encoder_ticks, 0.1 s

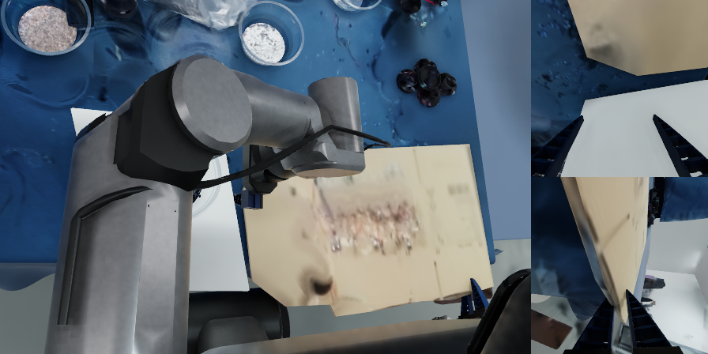R joints 27 -37 28 -31 136 73 22, 52 -547 9, 89 -28 -37, 35 -11 93, 16. L joints -91 15 -97 -79 -96 -76 -84, 309 18 80, 2 24 -97, -100 6 0, 101. Camera 161 205 834, 16 -31 -94, -5 -95 31
2350,1628,2370,1700,3591,2873,2302,16,1014,2214,940,1147,951,1183,1089,101

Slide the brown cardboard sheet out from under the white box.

2354,1625,2370,1690,3591,2864,2302,40,1014,2213,943,1147,952,1188,1089,101
